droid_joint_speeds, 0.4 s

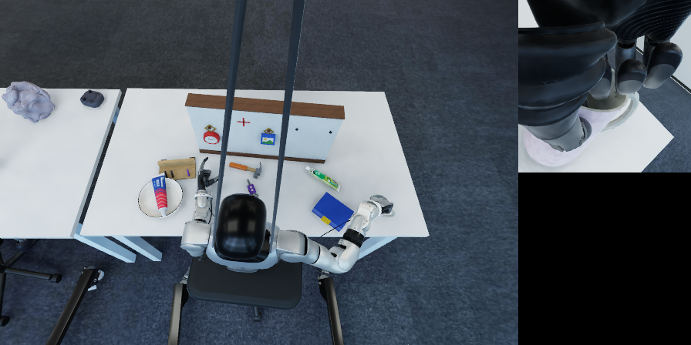R joints 12 -59 -24 12 -64 3 46, 203 -476 90, -1 2 -100, 81 -59 -2, 2, tips -42 83 124, -38 99 123, -32 75 77, -47 78 73, -57 81 60. L joints 4 8 4 24 3 -25 7, 345 167 73, 65 -73 20, 72 68 11, 85, tips 4 49 135, 0 152 125, 14 81 76, 29 84 75, 42 84 66. Camera -196 -47 1057, 48 3 -88, 9 -100 2

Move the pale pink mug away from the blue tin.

[-0.01, 0.06, 0.05, 0.05, -0.04, 0.02, -0.09, 1.00, 0.000, 0.000, 0.000, 0.000, 0.000, 0.000, 0.000, 0.000, 0.000, 0.000, 0.000, 0.000, 0.000, 0.000, 0.000, 0.00, 0.00, 0.00, 0.00, 0.00, 0.00, 0.00, 0.00, 0.000, 0.000, 0.000, 0.000, 0.000, 0.000, 0.000, 0.000, 0.000, 0.000, 0.000, 0.000, 0.000, 0.000, 0.000]
